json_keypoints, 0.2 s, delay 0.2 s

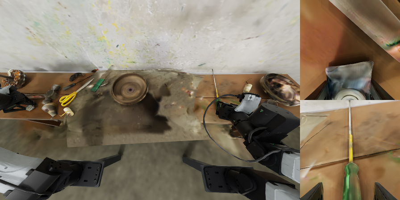R 300 -365 63, 85 -20 -49, -23 -97 0, 56. L 291 724 15, 14 12 -98, 67 -75 1, 45. Camera 107 4 451, 47 3 -88, 3 -100 -2
{"right": {"points": [198.1, -341.0, 121.1, 308.9, -327.5, 62.6, 291.4, -401.9, 62.4]}, "left": {"points": [274.4, 710.5, 132.8, 312.9, 700.2, 15.1, 269.6, 748.6, 14.6]}}

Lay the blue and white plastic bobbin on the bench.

{"right": {"points": [198.1, -341.1, 121.1, 308.7, -328.2, 62.6, 291.4, -401.6, 62.4]}, "left": {"points": [274.5, 710.3, 132.8, 318.4, 694.6, 15.3, 265.1, 753.9, 14.5]}}
